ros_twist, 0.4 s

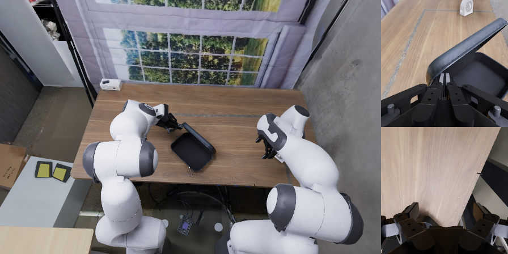R 420 -318 213, -5 25 -97, -98 -22 0, 85. L 561 108 180, 8 -77 -64, -100 -9 -1, 1. Camera -112 33 1251, 53 1 -85, 3 -100 1

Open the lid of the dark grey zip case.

right_twist: {linear: {x: 0.039, y: -0.102, z: -0.036}, angular: {x: 0.00, y: 0.01, z: 0.25}}
right_gripper: {position: 0.085}
left_twist: {linear: {x: 0.024, y: -0.020, z: 0.010}, angular: {x: 0.00, y: 0.00, z: 0.00}}
left_gripper: {position: 0.000}
